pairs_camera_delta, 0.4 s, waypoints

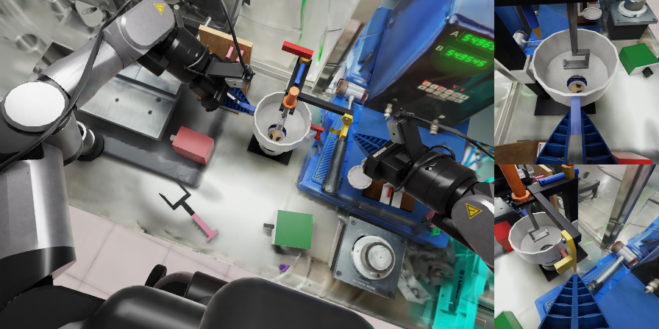R 238 -56 705, -49 -48 73, 82 -54 19, 0. L -6 -135 776, 68 43 59, -34 90 -26, 12. Camera 882, 6 -26 -96

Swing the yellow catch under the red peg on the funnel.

R: rotation rx=+0.0 ry=+0.1 rz=-0.1 | L: position x=+1 y=-6 z=-22 rotation rx=+0.0 ry=+0.1 rz=+0.0 grip=-12
